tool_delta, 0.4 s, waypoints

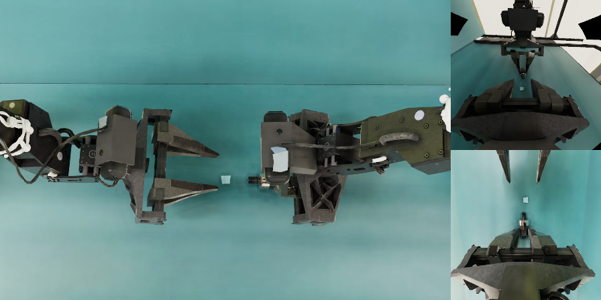R 85 784 188, -46 89 0, -1 0 100, 20. L -16 732 189, 98 21 -2, -2 0 -100, 41. Camera 799, 1 96 29, 100 -1 0

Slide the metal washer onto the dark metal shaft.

R505501501499496500480 L508498489500500500501
